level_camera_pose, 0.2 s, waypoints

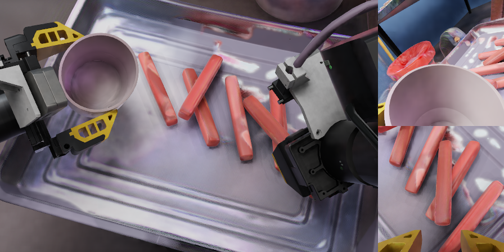R 94 523 259, -29 84 46, 86 2 51, 31. L -139 485 334, 87 11 47, 37 47 -80, 84. Camera 845, -5 87 49, 100 6 0
R524631315471584546586502551031 L465621333587511547537547420084

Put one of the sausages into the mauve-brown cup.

R523628316474585545587501549030 L468624334590507542529561427073
